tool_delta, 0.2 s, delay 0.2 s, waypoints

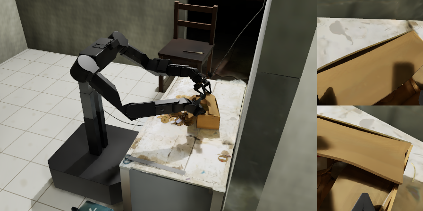R 288 1095 1526, 78 56 28, 34 0 -94, 0. L 324 1054 1687, 53 59 -61, -52 -34 -78, 99. Camera 1210, 0 56 83, 100 0 0

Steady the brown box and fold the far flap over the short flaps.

R476502506499493501500 L466510521510487499501
